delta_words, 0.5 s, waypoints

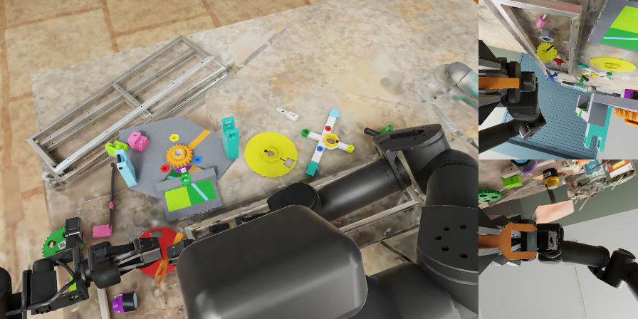R -130 718 206, -97 -9 -23, 3 -97 24, 14. L -178 720 217, 93 12 36, 3 -97 24, 28. Camera 877, 0 86 52, 100 0 0

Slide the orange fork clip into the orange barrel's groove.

R near 1 tipaway 1 close 14 L left 15 up 2 near 5 tipleft 1 open 1
